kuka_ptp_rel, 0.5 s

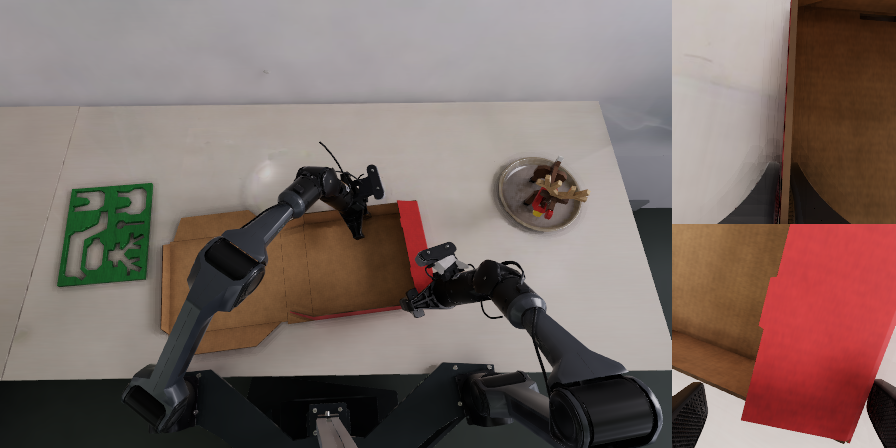R joints 0 79 -28 31 41 -35, 192 -201 67, 9 36 -93, 36 -88 -31, 91. L joints -36 146 -115 -33 50 63, 406 -93 16, 4 -50 -87, -99 -15 4, 3. Camera 7 -11 956, 37 -1 -93, -2 -100 0

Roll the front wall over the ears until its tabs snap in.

R: PTP_REL {A1 -14.98, A2 4.41, A3 1.79, A4 13.24, A5 6.95, A6 -16.52}
R: GRIP(75.0)
L: PTP_REL {A1 0.09, A2 0.23, A3 -0.51, A4 0.24, A5 0.39, A6 -0.72}
L: GRIP(0.0)
